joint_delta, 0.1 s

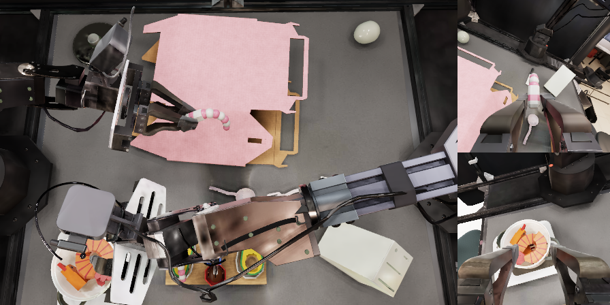R joints 13 29 -21 -14 33 33, -116 181 209, -5 77 -64, 97 -11 -21, 36. L joints 23 -16 50 -109 32 97, 67 55 220, -12 -94 -32, -90 -4 44, 14. Camera -107 -8 698, 24 1 -97, -1 -100 -1

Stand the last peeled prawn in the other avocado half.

R452393579640507350501 L500500500500500500486
